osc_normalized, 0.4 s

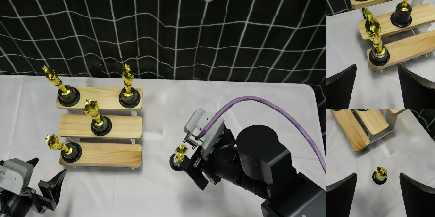R 185 -52 191, 51 70 -50, 81 -59 0, 65. L 169 243 145, 87 -38 -32, -40 -92 -1, 63. Camera 51 5 815, 34 -1 -94, -4 -100 0

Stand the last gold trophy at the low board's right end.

[-0.011, -0.069, -0.018, 0.003, -0.004, 0.001, -0.54, 0.000, 0.000, 0.000, 0.000, 0.000, 0.000, -0.48]
